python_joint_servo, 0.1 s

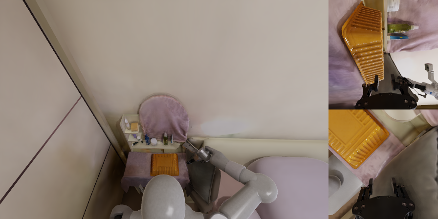R joints 103 54 -122 -102 88 45 7, 452 -181 164, 24 29 -93, 76 -65 0, 43. L joints 29 16 31 -92 -95 -12 -32, 328 59 70, 93 -36 0, 0 0 100, 29. Camera -48 -10 1288, 70 5 -71, 4 -100 -3
right.servo_j([1.805, 0.945, -2.132, -1.776, 1.535, 0.782, 0.116])
right.gripper.move(0.043)
left.servo_j([0.502, 0.285, 0.541, -1.597, -1.662, -0.201, -0.561])
left.gripper.move(0.029)

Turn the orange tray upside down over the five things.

right.gripper.move(0.044)
left.servo_j([0.516, 0.296, 0.537, -1.614, -1.662, -0.204, -0.557])
left.gripper.move(0.030)
